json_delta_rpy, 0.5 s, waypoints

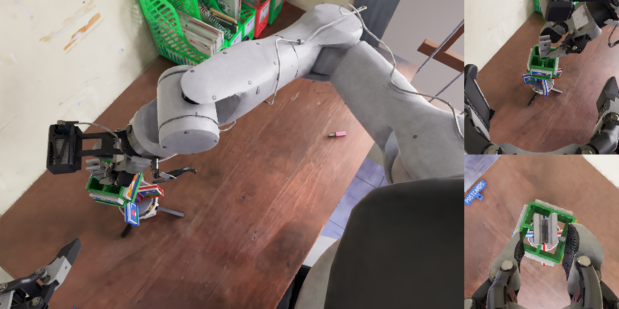R 506 -105 371, 63 34 -70, 47 -88 0, 43. L 483 31 503, 25 -88 -41, -96 -29 3, 113. Camera 229 -14 903, 12 -34 -93, -94 -34 0

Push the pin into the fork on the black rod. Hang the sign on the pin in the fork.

{"right": {"position": {"x": -27.9, "y": -15.9, "z": 37.0}, "rotation": {"roll": 0.2, "pitch": -0.6, "yaw": -0.1}}, "left": {"position": {"x": 0.2, "y": -0.1, "z": 0.2}}}
